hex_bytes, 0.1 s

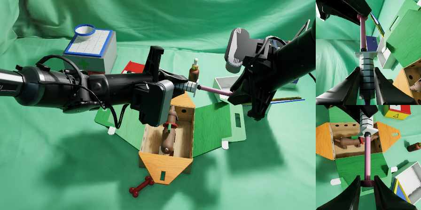R 169 358 414, -39 85 36, 31 -24 92, 18. L 57 367 446, 87 25 43, -14 95 -27, 20. Camera 575, 2 69 72, 100 -4 0

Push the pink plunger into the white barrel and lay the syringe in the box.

7DE8037FA800800800FFF7FA8087FF800800800FFF
